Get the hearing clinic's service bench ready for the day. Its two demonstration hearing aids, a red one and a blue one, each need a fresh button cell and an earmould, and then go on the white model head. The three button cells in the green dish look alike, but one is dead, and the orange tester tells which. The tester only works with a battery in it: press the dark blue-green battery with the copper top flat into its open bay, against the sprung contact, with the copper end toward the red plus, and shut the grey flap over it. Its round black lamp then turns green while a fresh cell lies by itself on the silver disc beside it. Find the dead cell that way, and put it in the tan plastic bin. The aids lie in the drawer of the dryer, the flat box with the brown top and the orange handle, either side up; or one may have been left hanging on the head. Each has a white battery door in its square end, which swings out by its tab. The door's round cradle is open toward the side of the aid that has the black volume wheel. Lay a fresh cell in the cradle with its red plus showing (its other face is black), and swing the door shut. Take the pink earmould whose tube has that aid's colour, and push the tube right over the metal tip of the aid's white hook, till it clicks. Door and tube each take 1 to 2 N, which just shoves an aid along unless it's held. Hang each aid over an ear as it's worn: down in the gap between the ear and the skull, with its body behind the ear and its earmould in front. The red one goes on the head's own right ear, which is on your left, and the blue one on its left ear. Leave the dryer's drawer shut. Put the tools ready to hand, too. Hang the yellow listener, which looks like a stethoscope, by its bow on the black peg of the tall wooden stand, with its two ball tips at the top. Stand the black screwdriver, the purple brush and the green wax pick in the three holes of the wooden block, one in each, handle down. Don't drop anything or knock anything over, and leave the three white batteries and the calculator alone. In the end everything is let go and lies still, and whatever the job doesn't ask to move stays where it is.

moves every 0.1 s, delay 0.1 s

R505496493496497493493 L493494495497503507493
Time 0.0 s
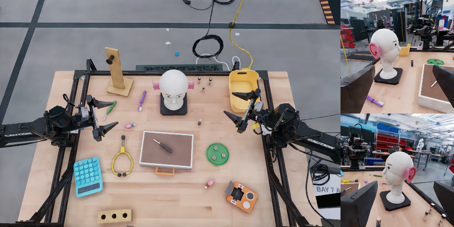C566 R551704354411494546546489588080 L442708345596506528528507404080

R509492486493493487493 L486488490495506515493
R512489483491492484490 L482484486494507518488
R512489483492492484493 L483486486494507518491
R512489483492493484490 L482484487495506518488
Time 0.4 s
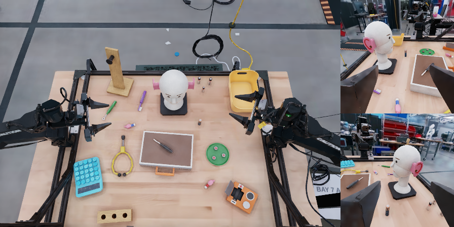C566 R555700348408516537536491593068 L436702341594528520519505402066

R512490483492493483493 L482485487495507519492
R512489483493493483490 L482485486496506519488
R512489483493492482493 L482485487496506519492
R513489483494492482489 L481485487497505519488
